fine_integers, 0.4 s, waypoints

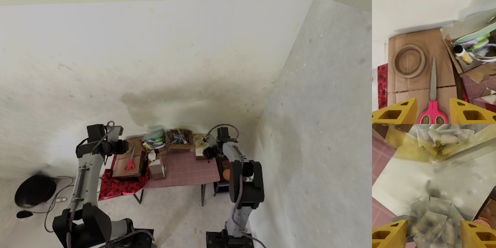R 430 -155 73, 36 36 -86, 61 -79 -8, 46. L 357 303 232, 64 -8 -76, -3 -100 7, 28. Camera -78 -51 879, 67 4 -74, 4 -100 -2
43030,-15549,7330,-26786,-8794,-6926,4581,35679,30325,23238,28764,-16,10493,2821

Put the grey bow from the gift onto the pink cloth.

43856,-15280,9733,-26425,-8624,-7810,4184,35685,30327,23218,28782,-7,10470,2820
